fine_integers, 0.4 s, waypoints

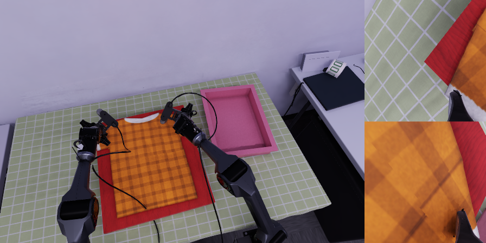R 570 -134 103, 62 -20 -76, 55 -58 60, 29. L 575 258 114, 54 11 -83, -64 -59 -49, 29. Camera 10 16 1015, 50 -13 -86, -24 -97 0
57025,-13384,10348,23347,10822,7061,2932,57474,25808,11393,-24387,11898,-6532,2851

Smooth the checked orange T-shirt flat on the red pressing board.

53872,-13625,13848,26368,4534,9905,3008,53593,26780,14393,-27008,4646,-9570,2976
